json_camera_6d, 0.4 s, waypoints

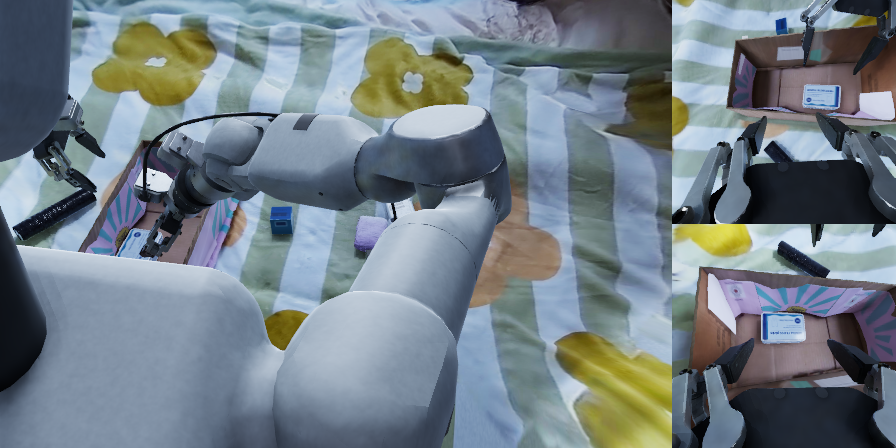R -299 11 1180, -54 36 76, 23 -80 55, 100. L -396 -86 1190, 46 52 72, 1 81 -59, 68. Camera 1006, 1 -66 -75
{"right": {"position": [-0.299, 0.011, 1.180], "rotation": [-0.807, -0.472, -0.354, 0.229, -0.804, 0.548], "gripper": 0.100}, "left": {"position": [-0.396, -0.086, 1.190], "rotation": [0.886, -0.277, -0.372, 0.006, 0.809, -0.587], "gripper": 0.068}}

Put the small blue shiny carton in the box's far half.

{"right": {"position": [-0.228, -0.028, 1.144], "rotation": [-0.798, -0.526, -0.293, 0.320, -0.783, 0.534], "gripper": 0.100}, "left": {"position": [-0.319, -0.090, 1.189], "rotation": [0.886, -0.282, -0.369, 0.011, 0.807, -0.590], "gripper": 0.076}}
